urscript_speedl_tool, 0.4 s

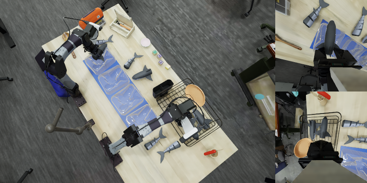R 311 1096 138, 50 85 -14, -76 35 -55, 0. L -304 1134 633, 14 99 8, 87 -9 -48, 47. Camera 1258, 0 96 29, 100 0 0

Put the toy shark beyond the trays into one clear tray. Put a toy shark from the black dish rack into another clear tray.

speedl(in_tool([0.002, -0.002, 0.041, -0.03, -0.21, 0.18]), a=5) # right
rq_move(62) # right
speedl(in_tool([-0.022, -0.019, -0.030, -0.07, 0.21, 0.03]), a=5) # left
rq_move(246) # left
